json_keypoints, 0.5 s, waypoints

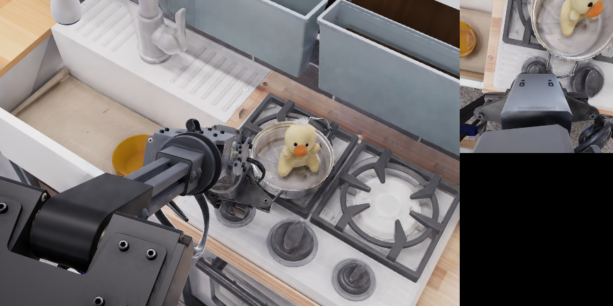R 233 71 43, 26 6 -96, 21 -98 -1, 21. Camera -24 -111 602, 46 33 -83, 58 -81 0
{"arm": {"points": [202.3, 63.3, 158.7, 228.8, 91.1, 43.2, 237.3, 50.8, 42.8]}}

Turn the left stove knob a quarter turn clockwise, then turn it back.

{"arm": {"points": [200.4, 63.6, 140.5, 226.7, 90.6, 24.8, 235.4, 51.1, 24.6]}}
